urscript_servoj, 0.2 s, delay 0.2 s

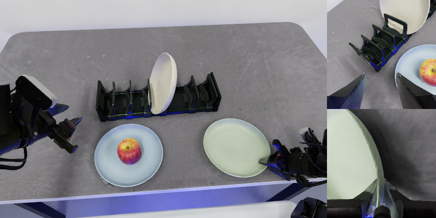R joints -32 65 20 -37 -42 8, 182 -280 16, 41 51 -76, -48 -58 -66, 7. L joints -9 45 43 -36 15 32, 259 209 204, 69 -37 -62, -64 -72 -27, 39. Camera -41 25 607, 59 -5 -80, -8 -100 0
servoj([-0.5522, 1.1290, 0.3417, -0.6515, -0.7317, 0.1425]) # right
rq_move(234) # right
servoj([-0.1615, 0.7846, 0.7558, -0.6304, 0.2557, 0.5657]) # left
rq_move(139) # left

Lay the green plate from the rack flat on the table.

servoj([-0.5532, 1.1382, 0.3459, -0.6572, -0.7385, 0.1318]) # right
rq_move(195) # right
rq_move(136) # left
